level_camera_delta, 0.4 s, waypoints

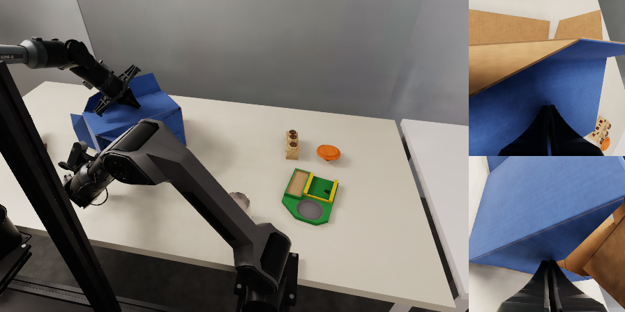R -301 560 675, 6 33 94, 49 -83 26, 0. L -277 473 794, 44 81 38, 64 -58 50, 0. Camera 630, 1 64 77, 100 -1 0

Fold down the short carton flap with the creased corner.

R501496501501501500500 L502510494496501502500
